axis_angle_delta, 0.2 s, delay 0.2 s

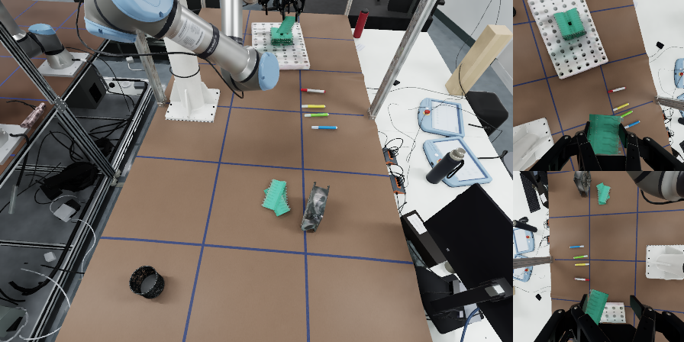R 432 18 494, 12 5 -99, -99 1 -12, 87. L 494 167 408, 10 -4 -99, 95 -31 11, 60. Camera 419 -1140 1004, -3 57 -82, 100 7 1

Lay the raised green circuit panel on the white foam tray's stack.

right rotation: 0.25 -0.84 0.49 0.1; gripper: 8.7
left position: 5.2 11.8 -10.0; rotation: 0.10 0.15 -0.98 21.8; gripper: 2.6
